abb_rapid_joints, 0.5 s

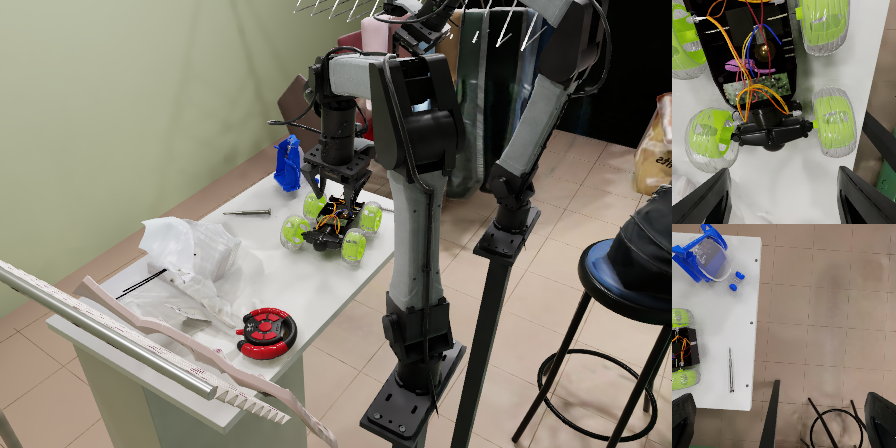R joints -13 78 98 -83 -6 -12, 280 -273 299, 46 1 -89, 2 -100 0, 98. L joints -37 99 84 -70 0 54, 268 27 130, 7 -5 -100, -100 1 -7, 63. Camera -177 752 670, 43 -70 -58, -85 -52 0
T_ROB_R: MoveAbsJ [-12.6,77.8,97.6,-83.0,-6.4,-12.1], vmax, fine, tool0;
T_ROB_R: g_MoveTo 98.2;
T_ROB_L: MoveAbsJ [-37.2,99.0,84.4,-70.1,0.2,53.8], vmax, fine, tool0;
T_ROB_L: g_MoveTo 63.1;

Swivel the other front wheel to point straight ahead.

T_ROB_L: MoveAbsJ [-30.5,111.9,98.6,-76.7,-0.1,73.2], vmax, fine, tool0;
T_ROB_L: g_MoveTo 64.3;
